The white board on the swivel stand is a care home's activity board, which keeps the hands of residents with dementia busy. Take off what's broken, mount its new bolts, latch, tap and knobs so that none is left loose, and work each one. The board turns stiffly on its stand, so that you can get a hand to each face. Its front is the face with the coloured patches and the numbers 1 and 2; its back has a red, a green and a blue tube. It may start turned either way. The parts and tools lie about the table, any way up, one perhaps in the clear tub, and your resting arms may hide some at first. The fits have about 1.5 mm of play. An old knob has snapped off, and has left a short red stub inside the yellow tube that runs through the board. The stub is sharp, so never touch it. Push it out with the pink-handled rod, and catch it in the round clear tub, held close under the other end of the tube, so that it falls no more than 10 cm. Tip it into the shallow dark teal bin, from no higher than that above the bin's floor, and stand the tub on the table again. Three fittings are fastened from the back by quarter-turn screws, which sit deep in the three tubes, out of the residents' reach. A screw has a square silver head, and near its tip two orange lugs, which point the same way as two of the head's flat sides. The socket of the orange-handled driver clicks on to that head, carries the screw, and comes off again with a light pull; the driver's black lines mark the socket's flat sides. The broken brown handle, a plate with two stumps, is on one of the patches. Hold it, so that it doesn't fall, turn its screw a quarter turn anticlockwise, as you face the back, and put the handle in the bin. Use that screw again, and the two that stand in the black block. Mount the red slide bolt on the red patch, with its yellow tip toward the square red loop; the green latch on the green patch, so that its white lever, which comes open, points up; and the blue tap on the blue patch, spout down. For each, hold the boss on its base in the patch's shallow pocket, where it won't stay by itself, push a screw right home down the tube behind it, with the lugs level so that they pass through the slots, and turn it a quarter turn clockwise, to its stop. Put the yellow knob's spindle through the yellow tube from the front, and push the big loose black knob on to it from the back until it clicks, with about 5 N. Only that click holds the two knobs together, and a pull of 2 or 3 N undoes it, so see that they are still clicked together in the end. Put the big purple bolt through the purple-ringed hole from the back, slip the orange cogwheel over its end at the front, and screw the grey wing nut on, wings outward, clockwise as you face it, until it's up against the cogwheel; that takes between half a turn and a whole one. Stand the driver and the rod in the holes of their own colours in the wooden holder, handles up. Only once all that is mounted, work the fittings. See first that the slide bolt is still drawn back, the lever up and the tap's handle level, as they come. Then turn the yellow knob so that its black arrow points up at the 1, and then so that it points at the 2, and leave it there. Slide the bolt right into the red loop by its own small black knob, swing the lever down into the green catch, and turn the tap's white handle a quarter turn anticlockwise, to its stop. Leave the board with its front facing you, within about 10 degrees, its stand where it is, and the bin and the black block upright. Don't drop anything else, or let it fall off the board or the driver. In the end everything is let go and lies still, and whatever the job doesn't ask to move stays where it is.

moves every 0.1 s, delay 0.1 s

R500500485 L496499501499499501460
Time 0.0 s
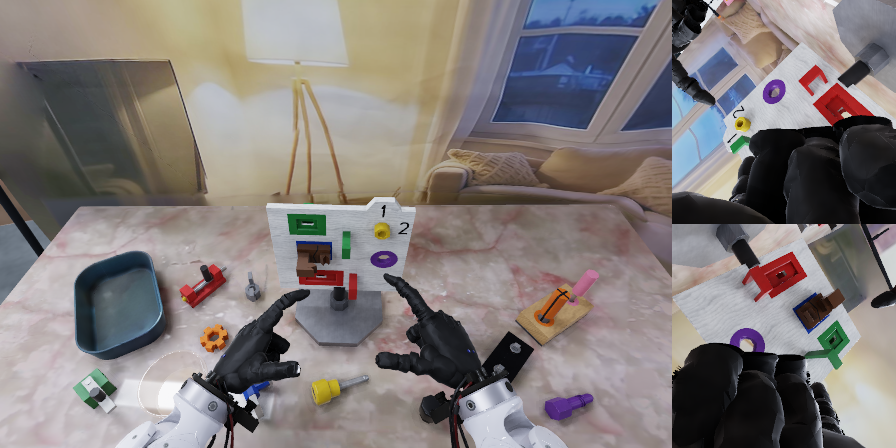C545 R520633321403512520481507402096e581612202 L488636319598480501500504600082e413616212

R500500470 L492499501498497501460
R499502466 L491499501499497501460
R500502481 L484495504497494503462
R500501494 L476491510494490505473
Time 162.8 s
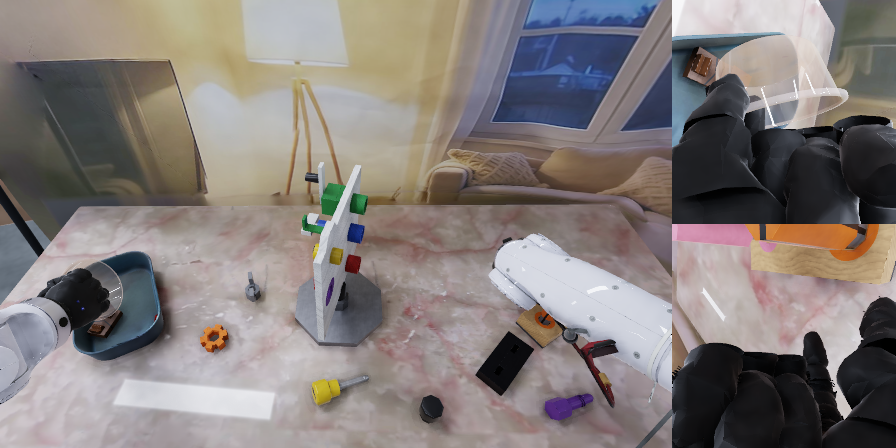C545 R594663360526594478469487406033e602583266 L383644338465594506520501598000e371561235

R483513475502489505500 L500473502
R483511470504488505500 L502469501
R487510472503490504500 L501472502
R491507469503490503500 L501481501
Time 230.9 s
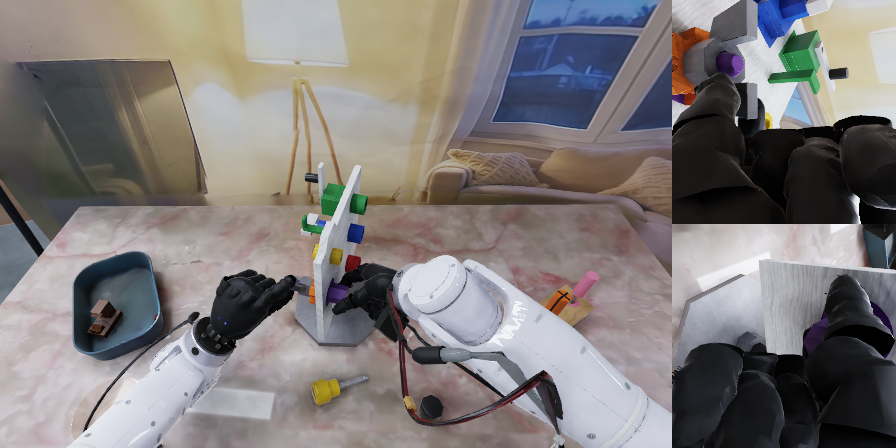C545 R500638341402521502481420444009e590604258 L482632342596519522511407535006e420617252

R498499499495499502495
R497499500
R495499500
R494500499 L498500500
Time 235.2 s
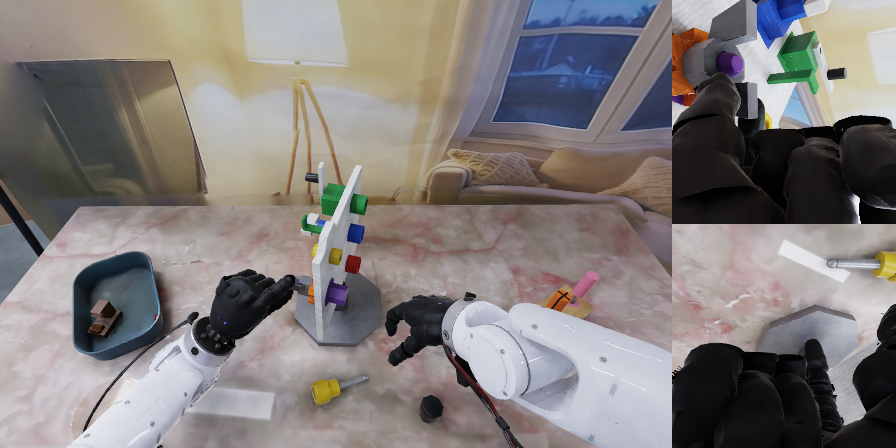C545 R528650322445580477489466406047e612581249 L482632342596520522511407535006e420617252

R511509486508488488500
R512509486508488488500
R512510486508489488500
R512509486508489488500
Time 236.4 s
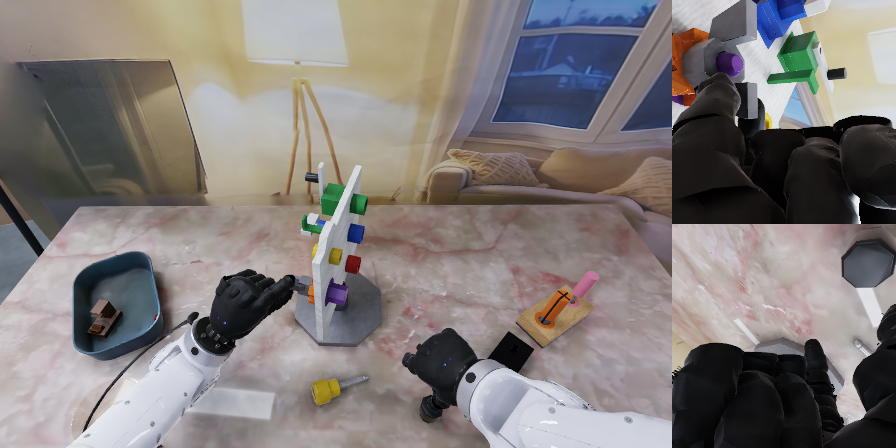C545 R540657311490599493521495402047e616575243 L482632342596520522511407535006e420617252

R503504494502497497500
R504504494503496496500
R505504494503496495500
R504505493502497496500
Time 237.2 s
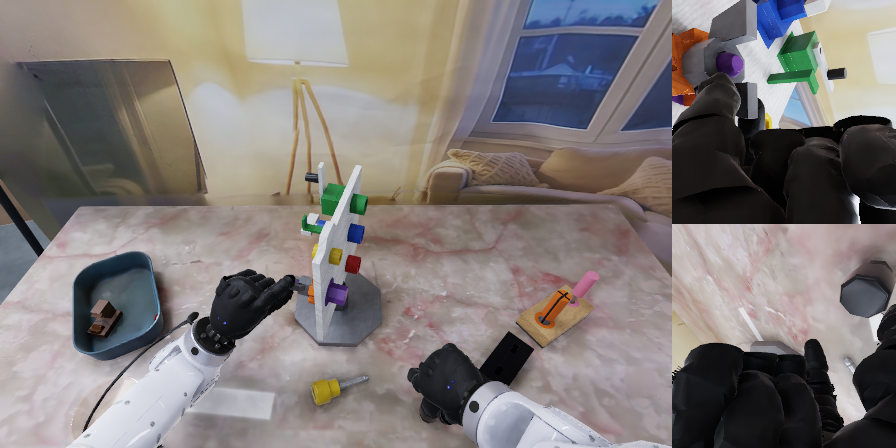C545 R542659308500600500529500404047e617574241 L482632342596520522511407535006e420617252

hold
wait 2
R500504499500500500510
R500506500500500500510
R500513500500499500506
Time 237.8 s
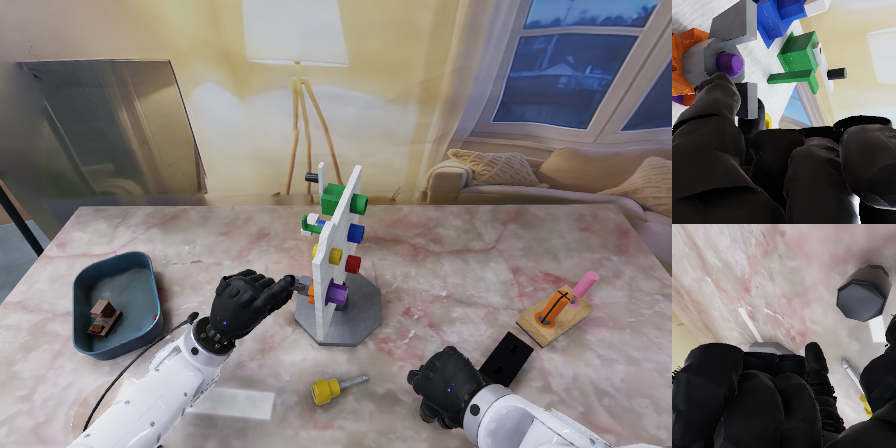C545 R543661307500600500530500404056e617575241 L482632342596520522511407535006e420617252

R500518500
R501521499
R501520500500499500500
R501515500
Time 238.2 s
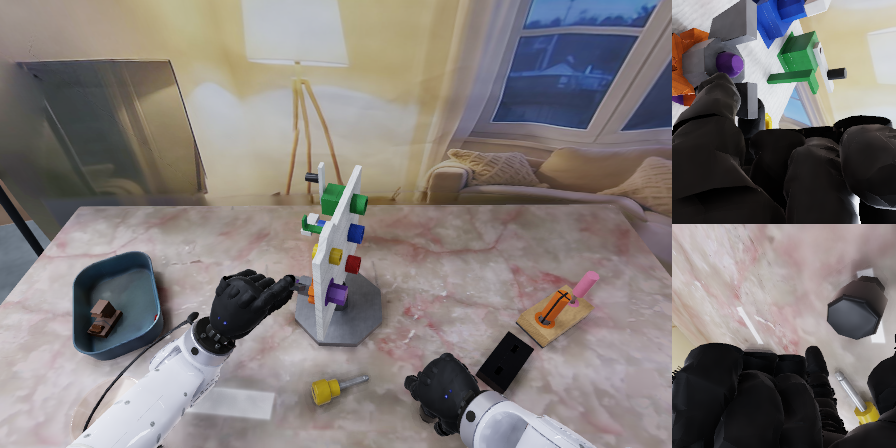C545 R543667308500600500531500405057e616578242 L482632342596520522511407535006e420617252

R501512499
R499510499
R499510500
R500507500
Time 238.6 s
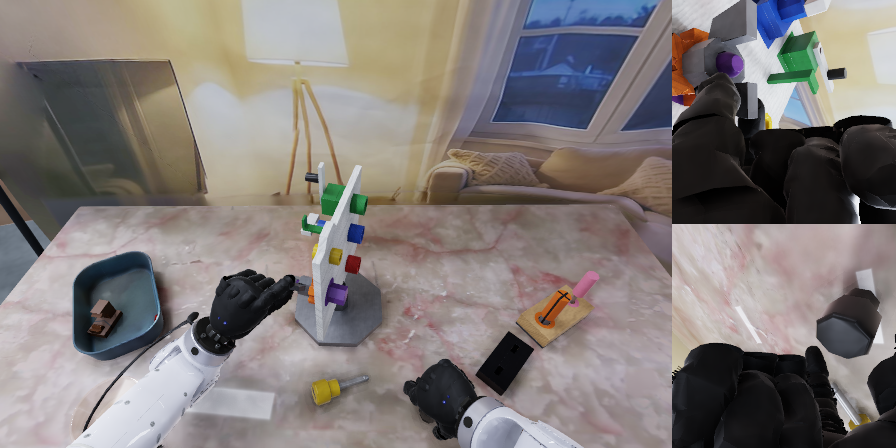C545 R543672307500600500531500405057e615580243 L482632342596520522511407535006e420617252

R500506500
R499507500
R499506500
R500505500
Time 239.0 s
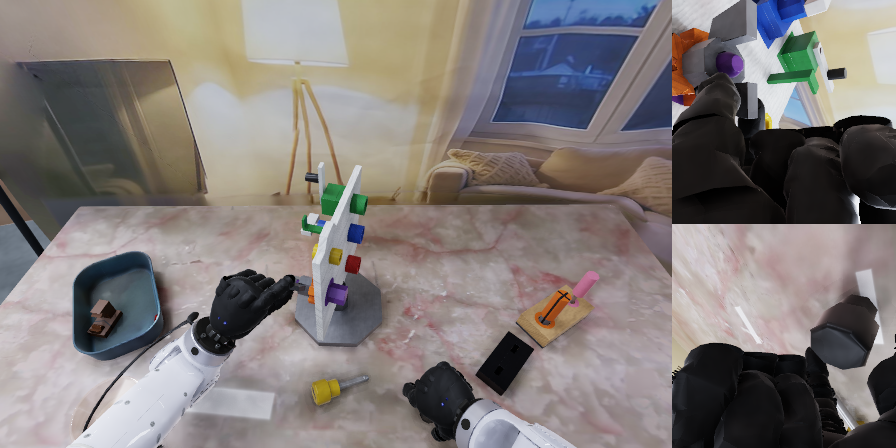C545 R543674307500600500531500405057e614581244 L482632342596520522511407535006e420617252

R500504500
R499503500
hold
hold
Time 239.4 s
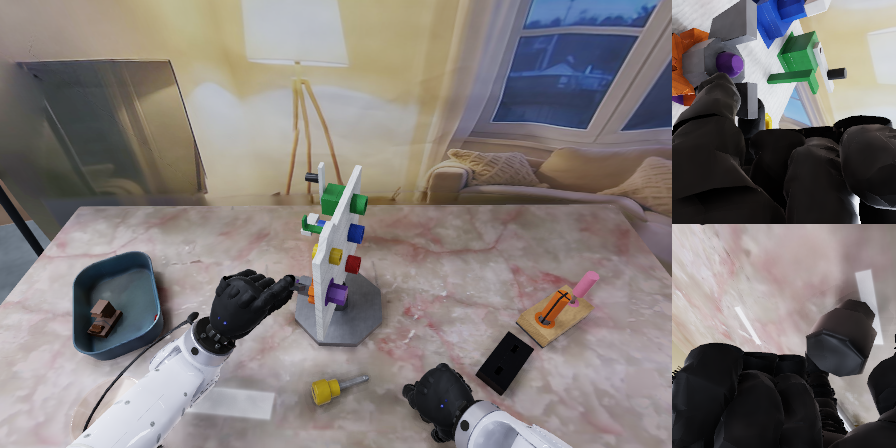C545 R543675308500600500531500405057e614582244 L482632342596520522511407535006e420617252

hold
hold
R500500499500500500460
R500500499500500500460
R500500500500500500466
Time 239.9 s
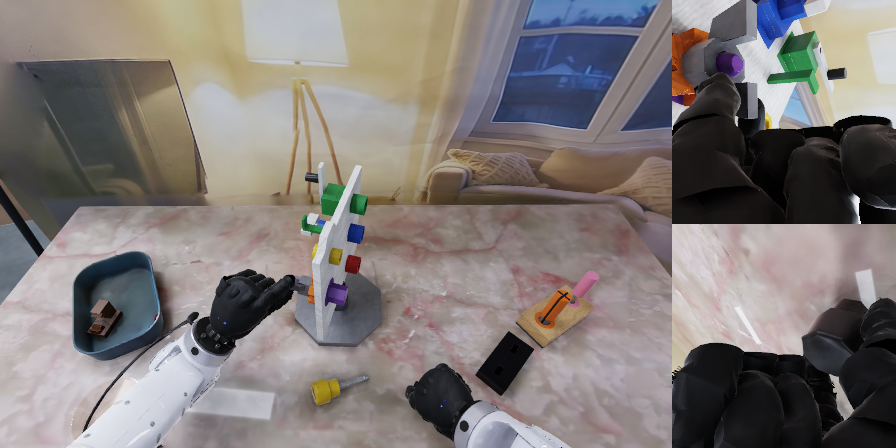C545 R543675307500600500531500405033e613582244 L482632342596520522511407535006e420617252

R500500500500500500471
R500500500500500500471
R500500500500500500471
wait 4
L500500500500501500522
L500500500500501500522
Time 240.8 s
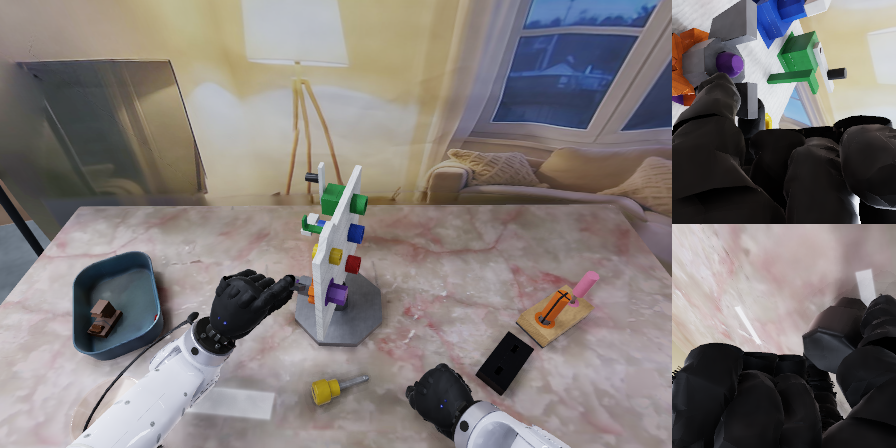C545 R543675307500600500531500405033e613582244 L482632342596520521511407536015e420617252

L500500500500500500514
L498497502
L499497502
L499498501
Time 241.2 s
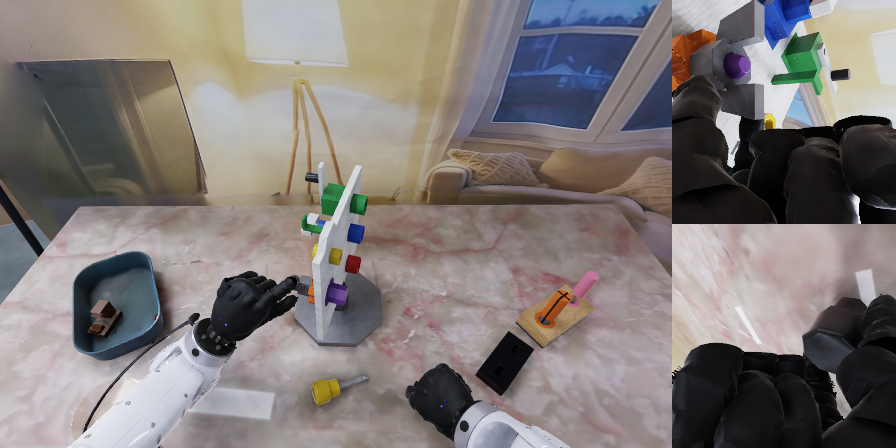C545 R543675307500600500531500405033e613582244 L482633342596520521511407536022e420617252

hold
hold
hold
L498499499
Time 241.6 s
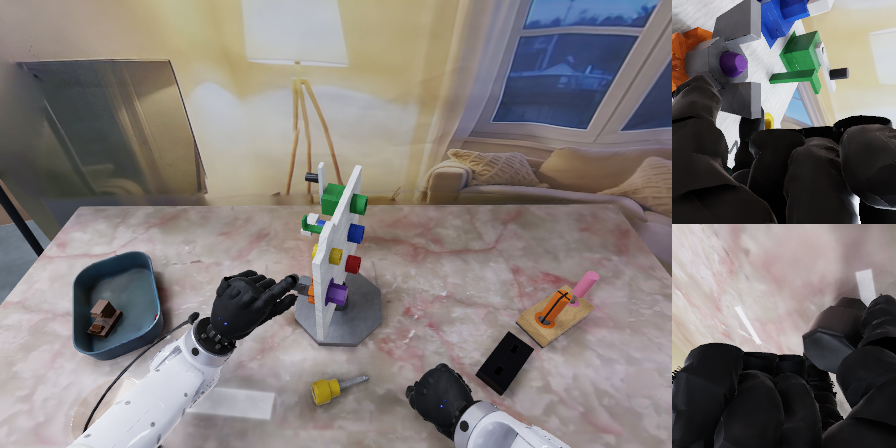C545 R543675307500600500531500405033e613582244 L482632342596520522511407535022e420617251

L497499497
L492496491
L488494486
L485493482497502500500
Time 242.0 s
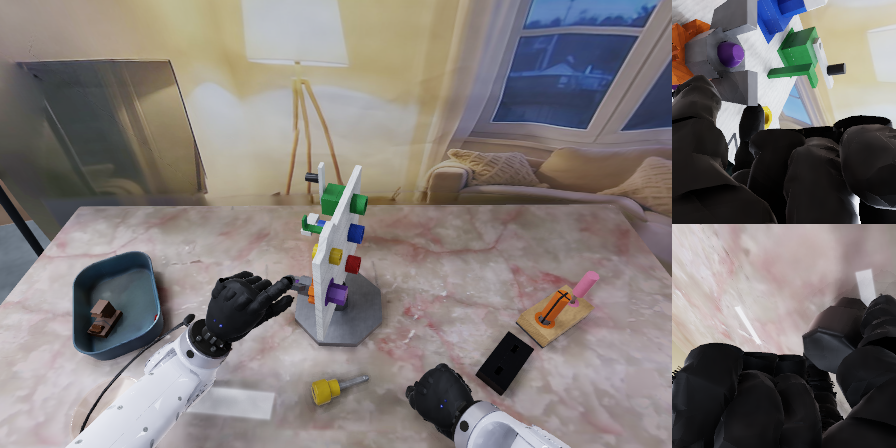C545 R543675307500600500531500405033e613582244 L479630339596520522511407535022e416616248

L484493479494503500500
L487496481491505500500
L490499483487506499500
L494501488485508499500
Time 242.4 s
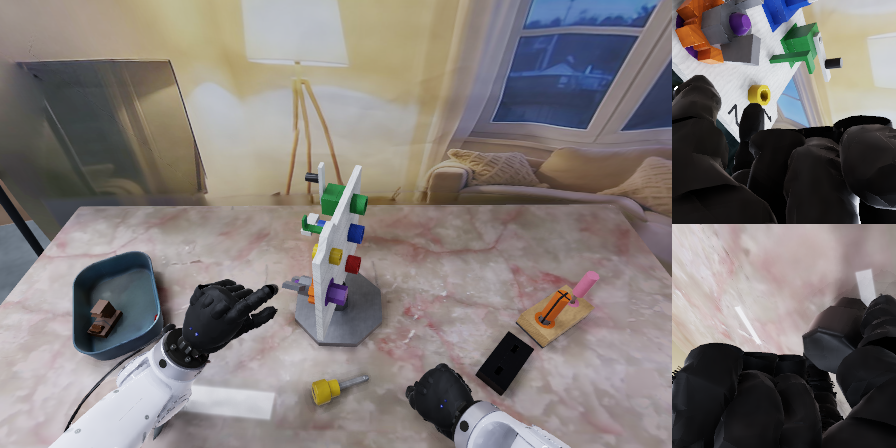C545 R543675307500600500531500405033e613582244 L473629333597521513513413547022e408615240

L496502490483509499500
L497502492483508499500
L497503491483508500500
L497503491483509500500
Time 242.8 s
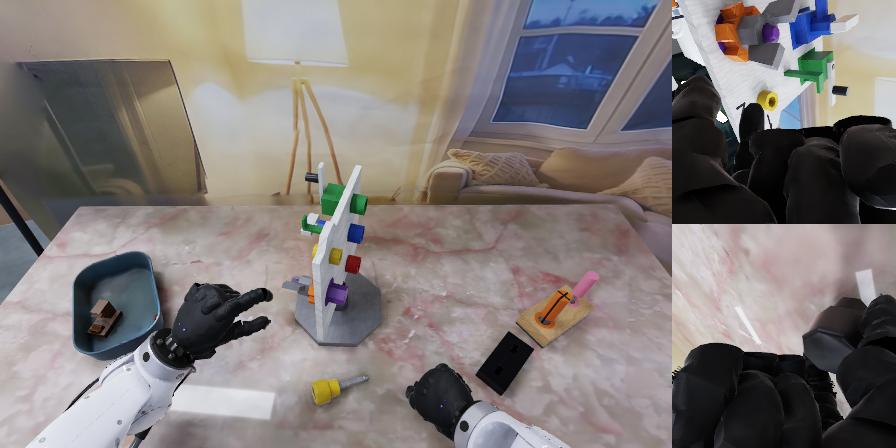C545 R543675307500600500531500405033e613582244 L472630330598521496518427566022e402612237

L497502492483509499500
L497502492483509499500e493496496
L497503492483508500500e492495497
L496503492483508500500
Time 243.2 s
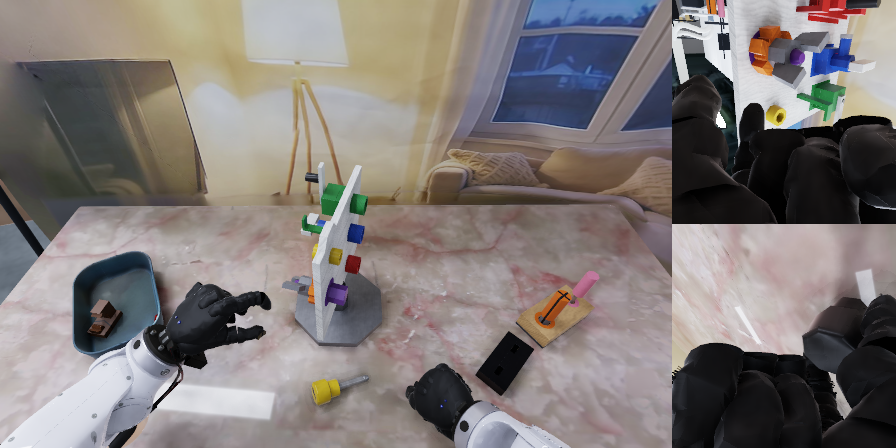C545 R543675307500600500531500405033e613582244 L471631327596517480526445580022e398609236

L497503491483509499500
L498503492483509499500
L498502493483509500500
L498503493484509500500e483482513
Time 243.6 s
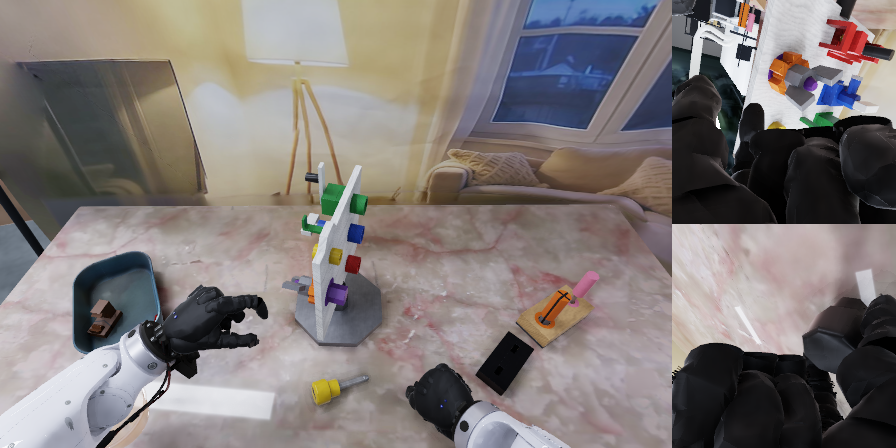C545 R543675307500600500531500405033e613582244 L469632323593506464536469588022e393605238

L498503492484509500500e484481516
L499506492484508502500
L499506493486506504500
L502507494490501507500
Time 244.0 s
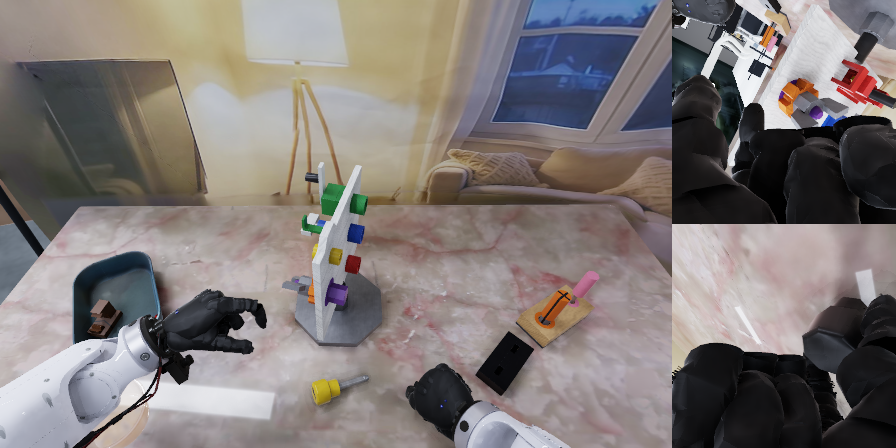C545 R543675307500600500531500405033e613582244 L468634321590500456544490589022e388599241

L505508495494498510500
L509509494497495513500
L510511494498493516500
L511510493499492517500
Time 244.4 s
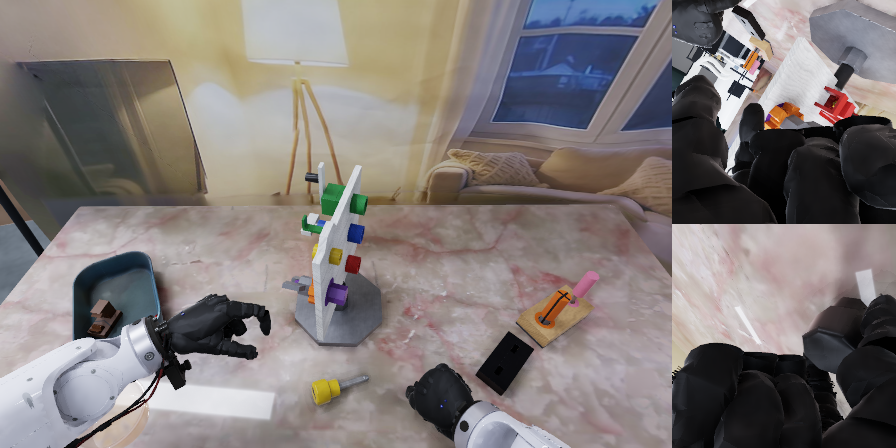C545 R543675307500600500531500405033e613582244 L471639320592517464536502593022e384594239

L511509493500492517500
L512509493500493516500
L513510493500493516500
L513510494500492516500
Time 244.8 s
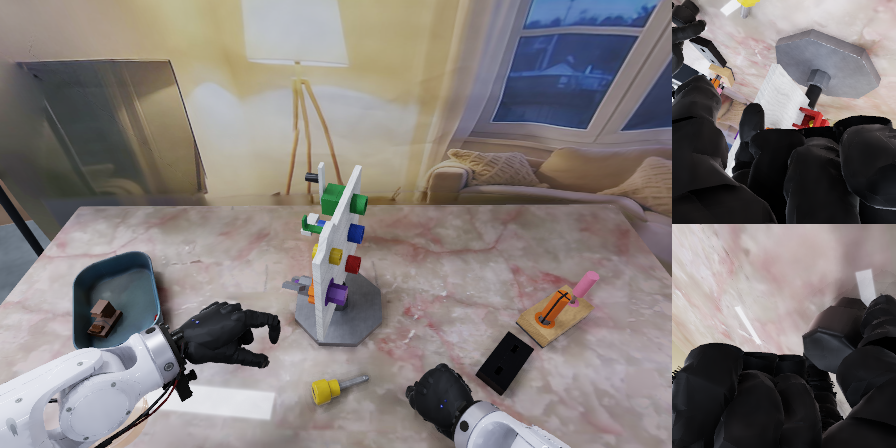C545 R543675307500600500531500405033e613582244 L474643319589538475524509597022e382591237

L513510493500492516500
L514509493500492516500
L515509493499492516500
L515508495500492515500
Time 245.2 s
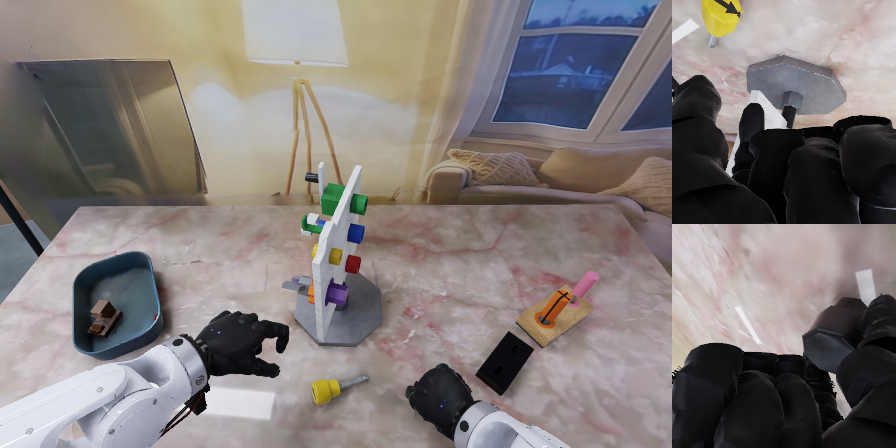C545 R543675307500600500531500405033e613582244 L477649318579560486508513599022e384594237

L516507496500492515500
L516509495500492515500
L517508496500492515500
L516509496500492516500
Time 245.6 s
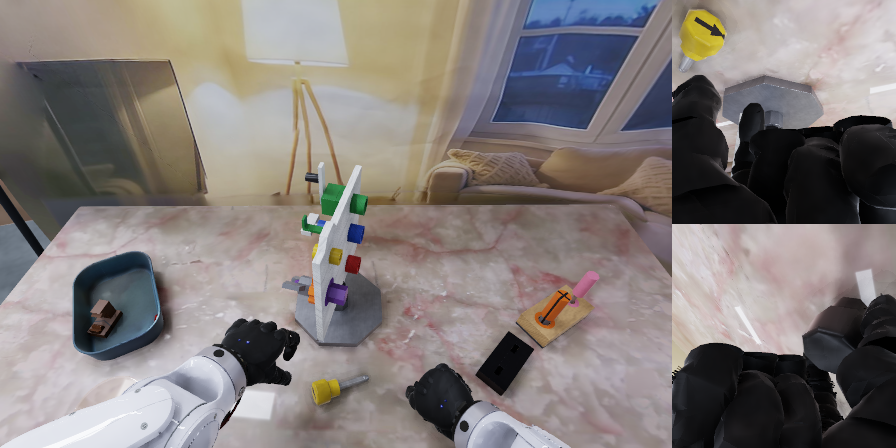C545 R543675307500600500531500405033e613582244 L481654317561579497489512599022e393602243

L517509496500493516500
L517510496500493515500e536524517
L515511497500492516500e542526512
L511508496499495508500
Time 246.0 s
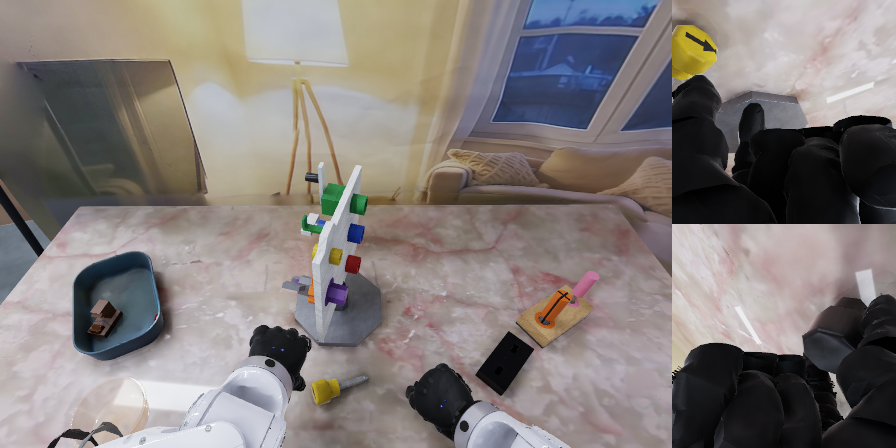C545 R543675307500600500531500405033e613582244 L485657316542590504476507597022e403609249

L511508496498496507500
L506508500500495511500e531517497
L511507498500496510500e536521490
L506508495498496505500
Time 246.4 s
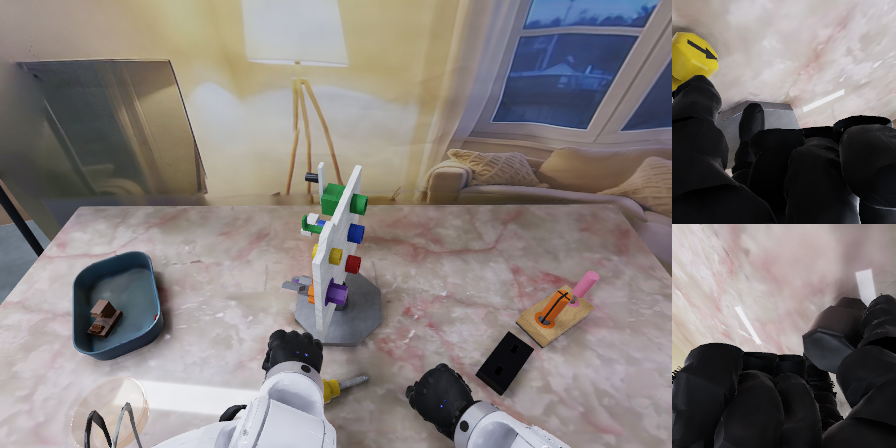C545 R543675307500600500531500405033e613582244 L488659315530595506469504595022e414615250

L504507497499497505500
L504506499500496507500e526512487
L507507498499496508500e533514482
L505507496498497504500
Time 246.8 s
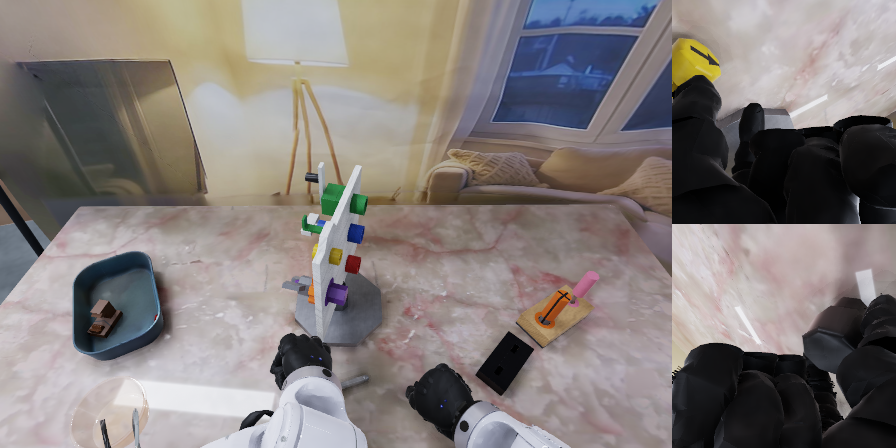C545 R543675307500600500531500405033e613582244 L490662315521598507464501593022e424620245

L503505497499498503500
L502504499500498505500e520507485
L503503499500499503500e517506485
L502504497
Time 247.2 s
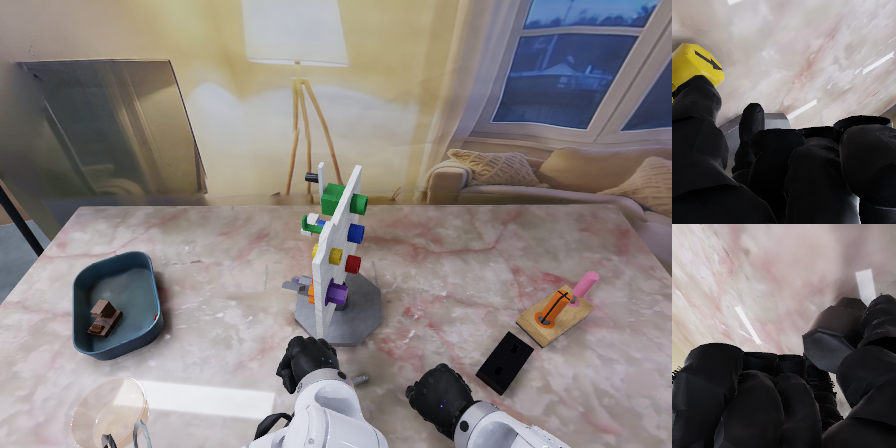C545 R543675307500600500531500405033e613582244 L491662314517598507462499592022e430622242

hold
hold
hold
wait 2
L500500500500500500534
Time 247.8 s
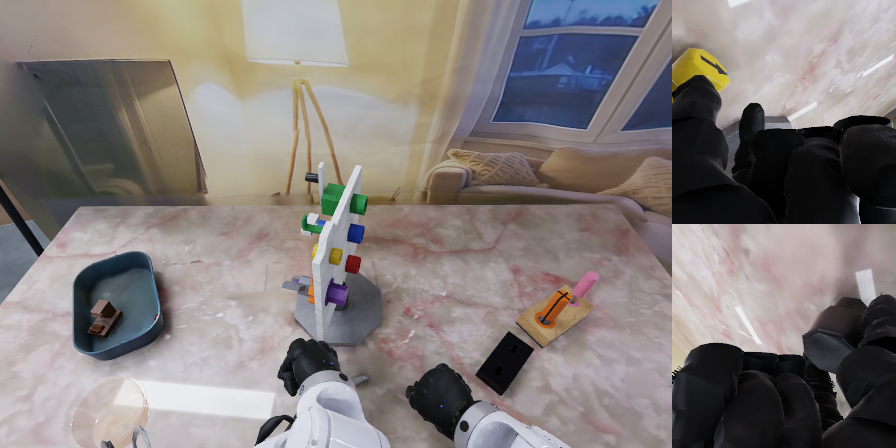C545 R543675307500600500531500405033e613582244 L490663314517598507462500592023e431622240

L500500500500500500534
L500500500500500500517
hold
hold
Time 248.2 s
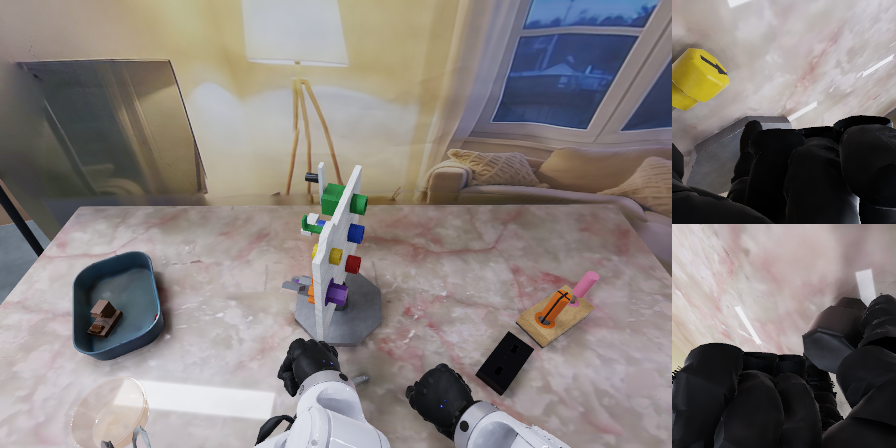C545 R543675307500600500531500405033e613582244 L490663314517598507462500592056e431622240

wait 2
L501504501
L502508501500501499500
L502515503501503499500
L501519503501504499500e502502488
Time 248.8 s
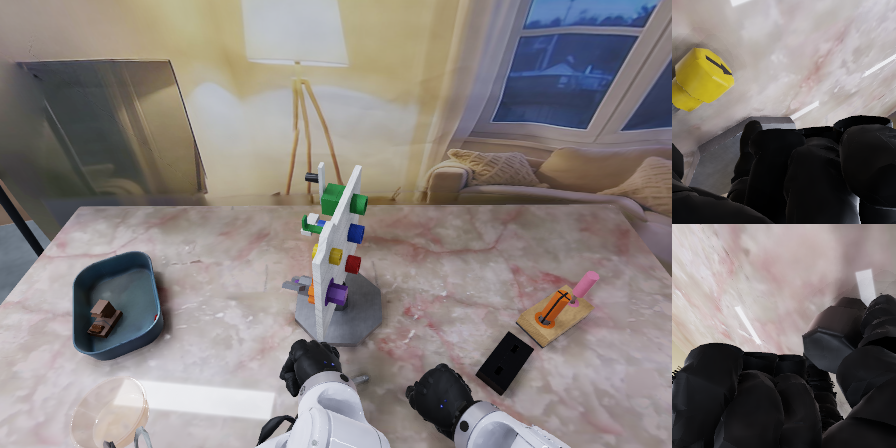C545 R543675307500600500531500405033e613582244 L492667316519598508464499593056e431623239

L499515501e504502487
L500514499
L501513501500501499500
L500513501
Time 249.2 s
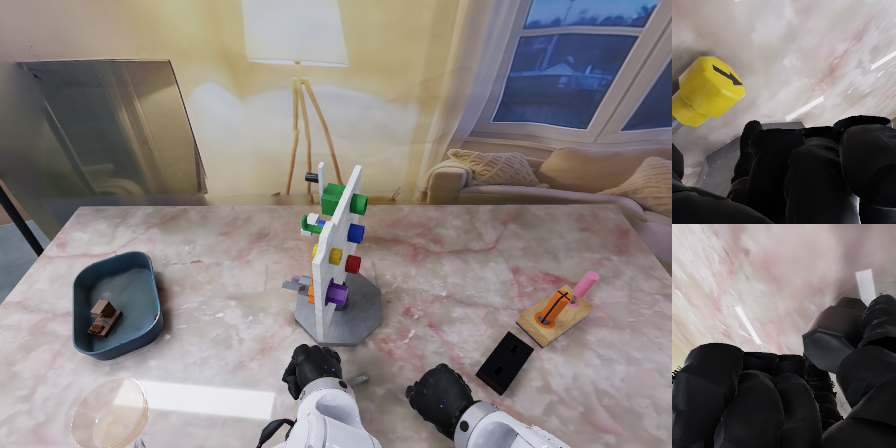C545 R543675307500600500531500405033e613582244 L492672316520598507466500594056e432623237

L499510501
L499509500e504501493
L500508500e505501491
L500509499
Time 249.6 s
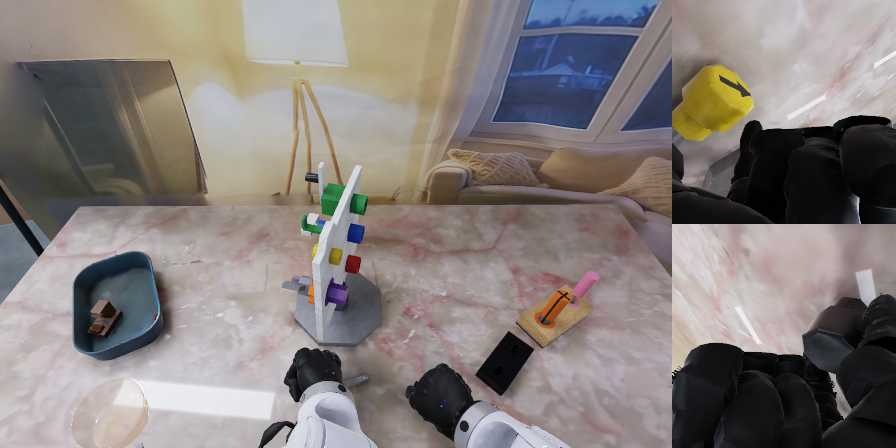C545 R543675307500600500531500405033e613582244 L492675316520598508467499594056e433623236

L499506500
L499505500
L500504500
L500503500
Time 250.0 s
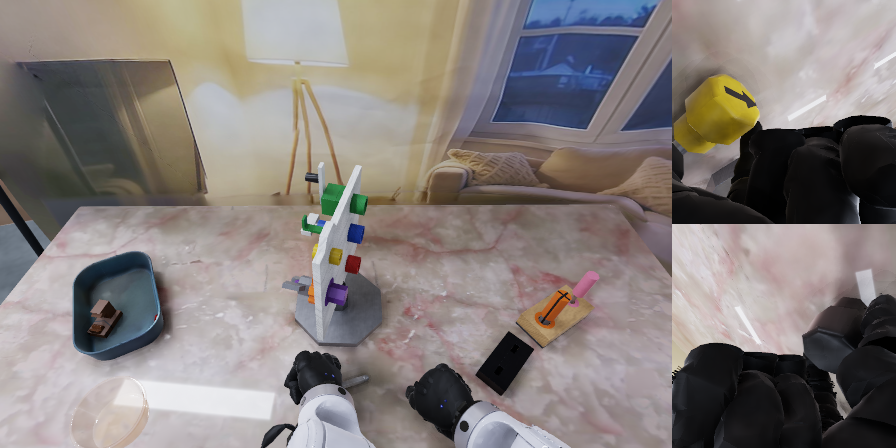C545 R543675307500600500531500405033e613582244 L492678316519598507466500594056e434623235

Le502501495
Le501501495
hold
hold
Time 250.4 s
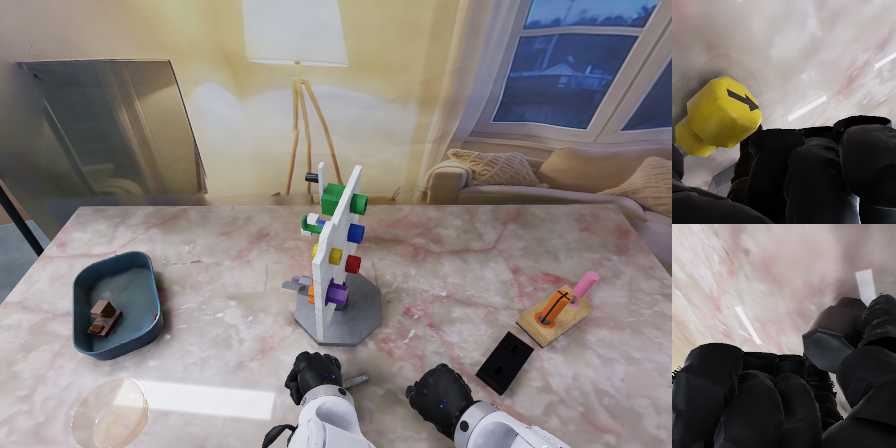C545 R543675307500600500531500405033e613582244 L492678316520598507466500594056e434624234

hold
L499500500501501500460
L500500500501501500460
L500500499500500500466
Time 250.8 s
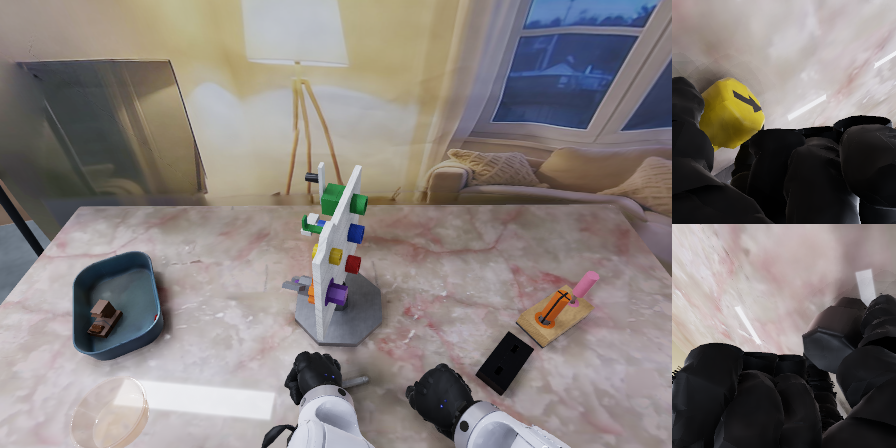C545 R543675307500600500531500405033e613582244 L492678316520598508467499594034e434624234

L501500499500500500469
L500500499500500500469
L500500499500500500469
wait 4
R500496500 L500496500
R500492500 L500492500
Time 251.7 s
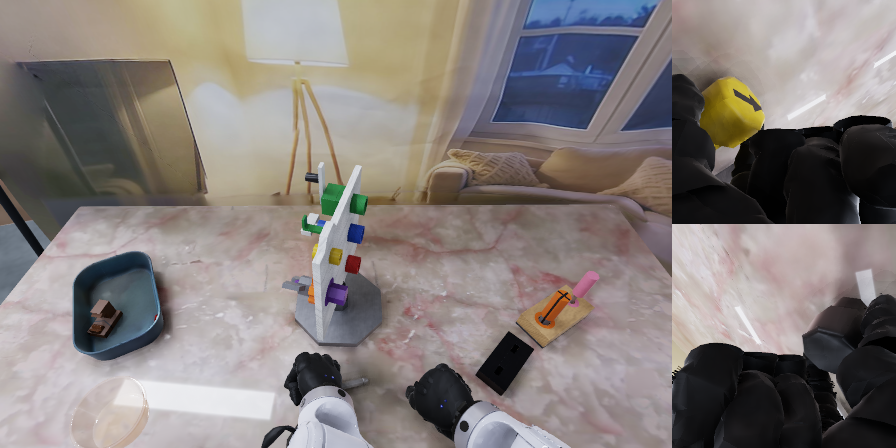C545 R543675307500600500531500405033e614581243 L492677316519598508467499594034e434623234

R499484501501500501490 L497483503
R499478503502500503490 L493477504
R497474507503499507490 L482471509502501499490
R495472509504499510490 L473469512
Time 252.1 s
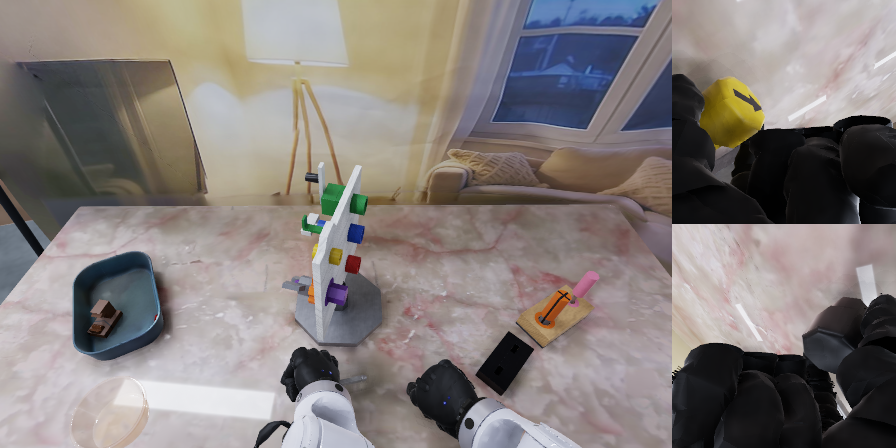C545 R542666308493600502532504405033e616578242 L488669317520598507468500595034e429623233

R495476511505499510490 L467473514502501500490e476496496
R495481510505499511490 L468477514e478495495
R496485509504500511490 L467481513502501499490
R500492506502500506490 L479487510
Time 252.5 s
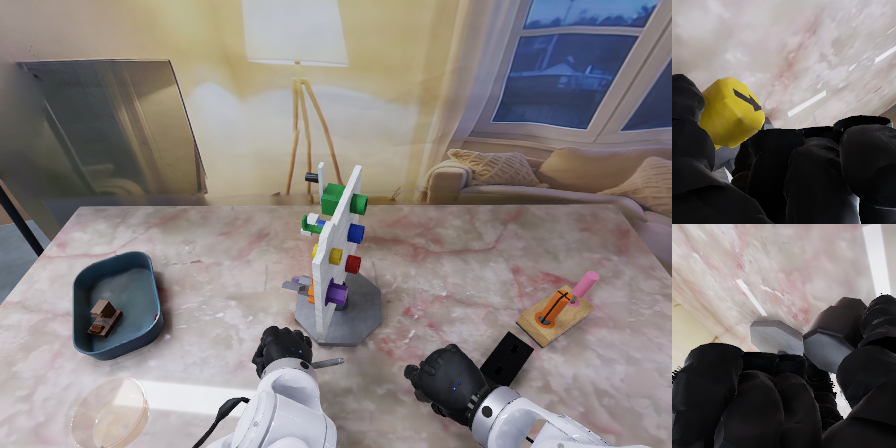C545 R539659311478597508532515406033e617575240 L476661321521597508470498595034e420621233

R499492506503500506490 L478487510
R496488507504500509490 L474485510501501500490
R496486509504500511490 L466480515
R499492507503500506490 L478486510
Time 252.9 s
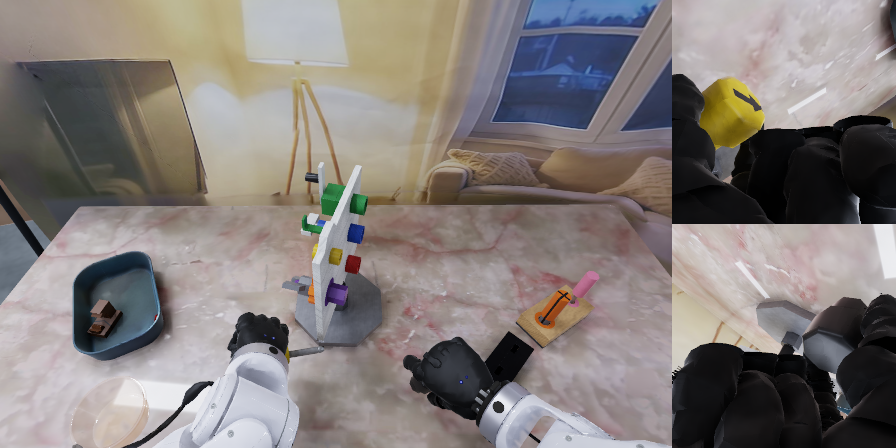C545 R537655314467594512530522407033e618574239 L467657324521597508471499596034e414618233

R499492507503499506490 L479486511502501500490
R496488507504499510490 L474483512502502499490
R495486509504499511490 L465479515503501500490e480490495
R498493506502500506490 L478486510e490495495
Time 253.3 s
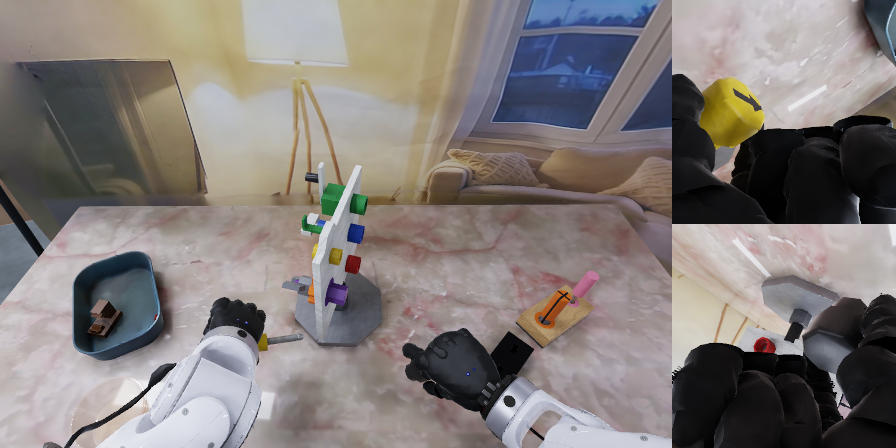C545 R536651316456588516528530409033e618574239 L458651328522597509473497596034e407615233

R497491507503500507490 L479486510502501500490
R494488508504499510490 L476483512502502499490
R494486509504499511490 L467477517503502500490
R497492506502500507490 L479485511
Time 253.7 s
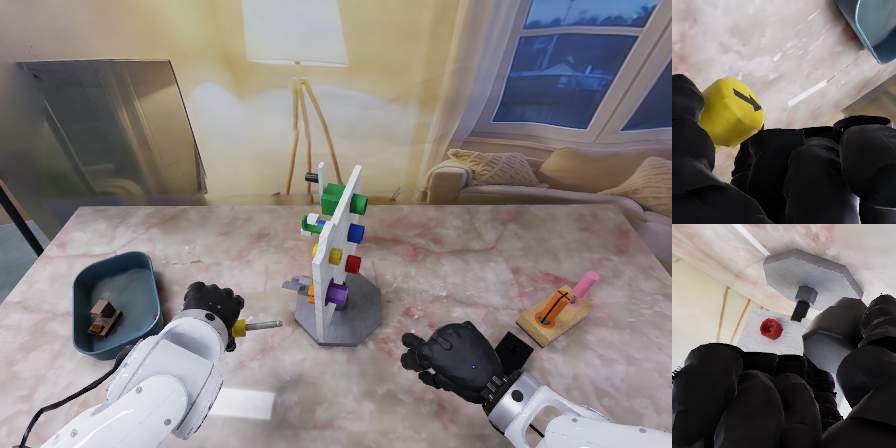C545 R534646319444581519524538411033e617576239 L448645333523597510476496597034e400611232

R497492506503500507490 L479484512503501501490
R494488507504499510490 L477481514503502499490
R493486509504499511490 L469475518504502500490
R497492506503500506490 L479483512
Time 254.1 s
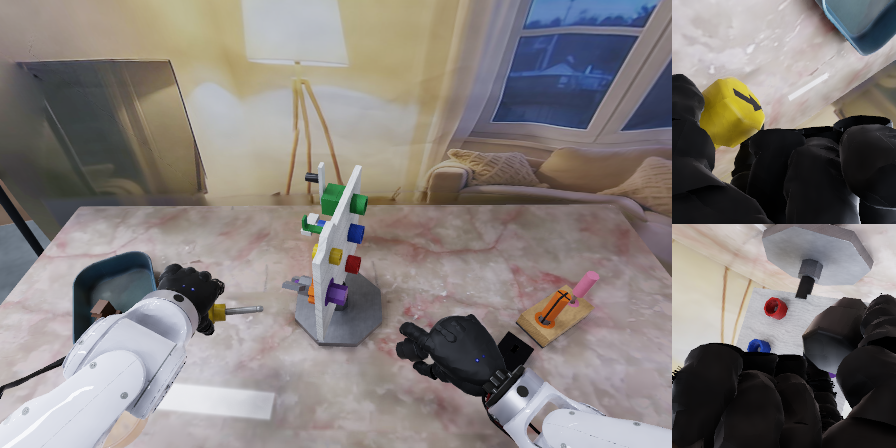C545 R532642321435573522520544413033e616578240 L440639337524596511478494597034e395607232

R497492506503500507490 L481483512503502500490e494494499
R495488507504499510490 L480480515503504499490
R493486509504499511490 L471474519504503499490
R496492507502500507490 L480483513
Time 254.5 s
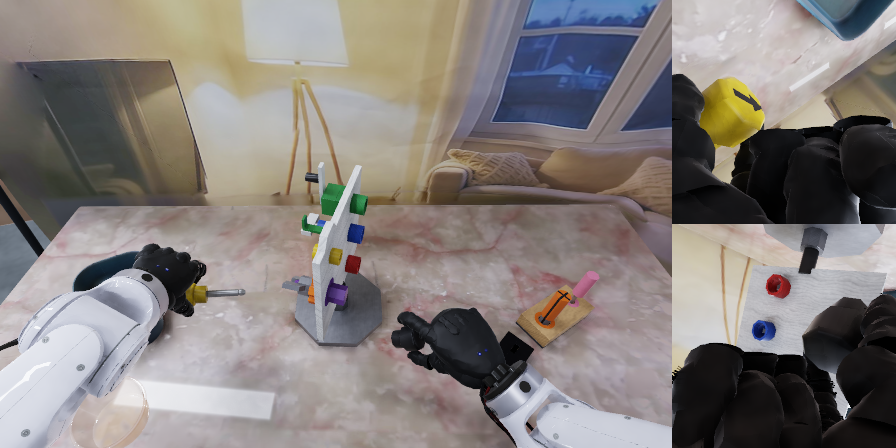C545 R530638324426562525515551415033e615581241 L432632342526596513483491598034e391603232

R496491507503500507490 L481481514504502500490
R495487508504499510490 L482477516504504499490
R494486509504499512490 L475470520505504499490
R494486510504500512490e491516501 L480467521507506498490
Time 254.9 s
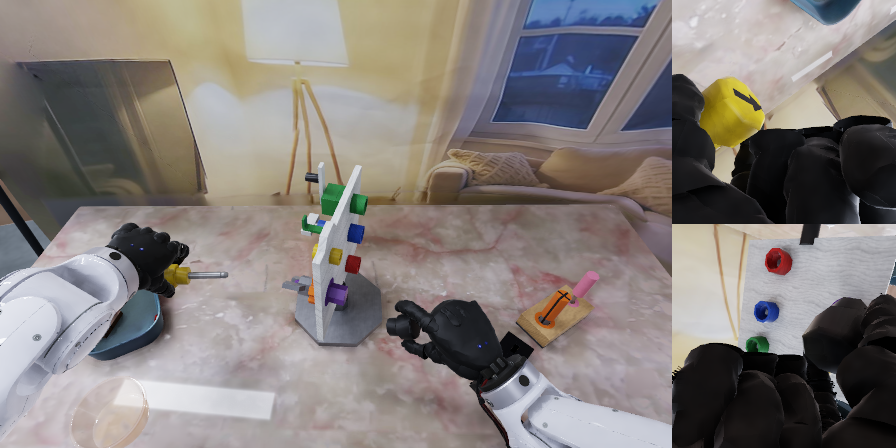C545 R528634326418552526509556418033e613584242 L427625347529595515489488599034e388600233

R493485510505500512490e490517501 L483465522508506498490
R494486509505500512490 L487468520507506498490
R494486509504499512490 L497468518509507498490
R493484510505499513490 L506466517510509498490
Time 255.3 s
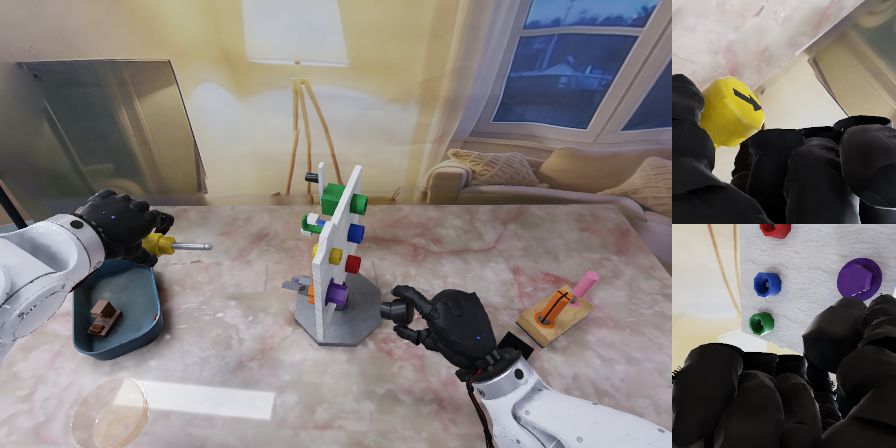C545 R525627330410533528499563422033e608591244 L424612355535591522500477597034e386597236

R494486510505500511490 L508472513508508498490
R494486510504500511490 L515476509508507498490
R494485510504499513490 L525479506508508498490
R494485510505499512490 L529481505508508498490
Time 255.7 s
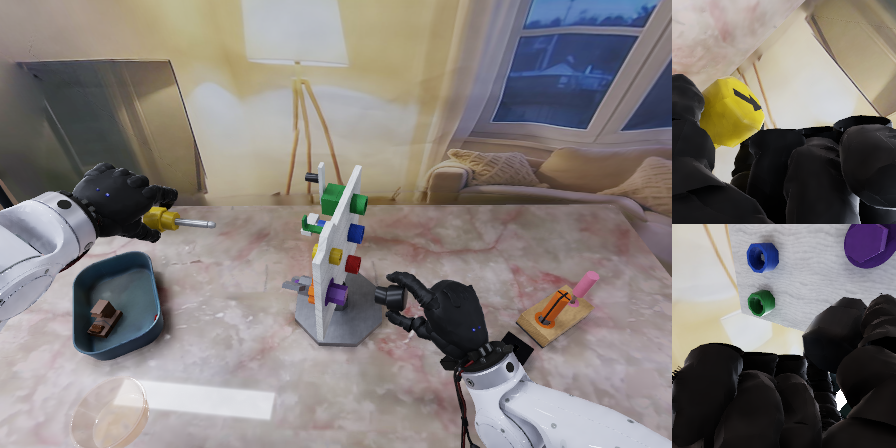C545 R522622333406518528490566425033e604596246 L430604358539588526509468594034e386597238

R495488509504500509490 L531486502507506498490
R496488509503500509490 L535491499506506498490
R496488508503499509490e486515500 L539493498505506499490
R497491506503500506490e488514497 L538495497505505499490
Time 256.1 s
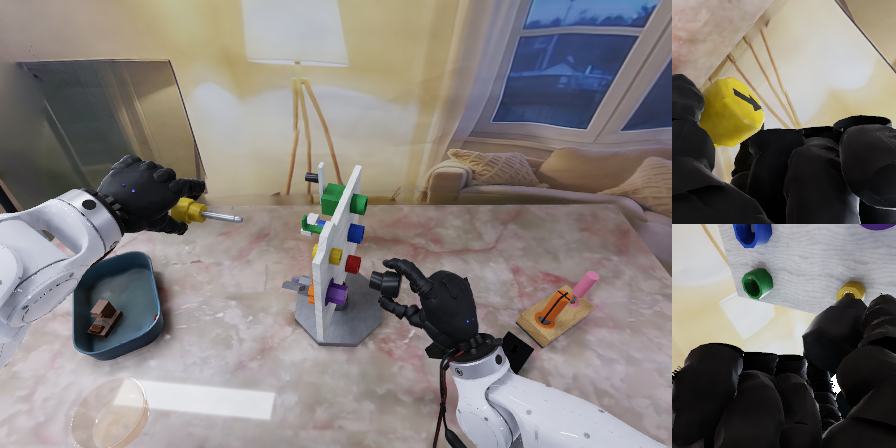C545 R520618336404504527482568429033e599600248 L443601358543585530516460590034e389600240

R499495505502501504490 L539496496505505499490
R499496503501500503490 L537498496504504499490e515514506
R499496502 L526497497503503499490e512511505
R500497502 L521497498502502498490
